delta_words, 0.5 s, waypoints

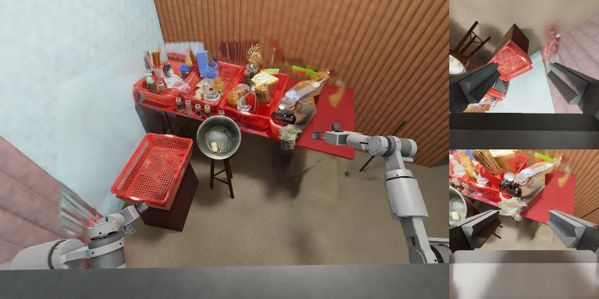R 428 727 649, -2 67 74, 100 0 3, 74. L -359 738 277, -30 87 40, -80 0 -60, 74. Base. Camera 1046, -2 79 61, 100 2 0

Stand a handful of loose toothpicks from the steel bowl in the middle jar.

R down 93 tipaway 0 L down 93 tipaway 0
